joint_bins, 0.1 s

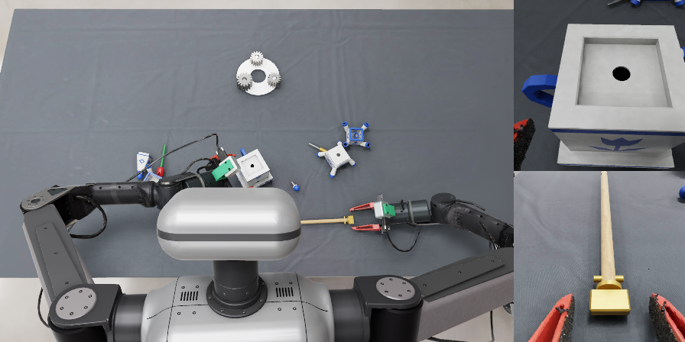R joints -11 110 -88 73 -53 -133, 245 -324 14, -2 93 -36, 100 2 -1, 46. L joints -3 144 -54 74 43 -44, 369 6 79, 39 -72 -57, -88 -47 0, 98. Camera 30 -19 1142, 31 -2 -95, -3 -100 1

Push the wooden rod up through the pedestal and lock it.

128 128 129 128 129 128 119 128 130 126 128 128 128 251
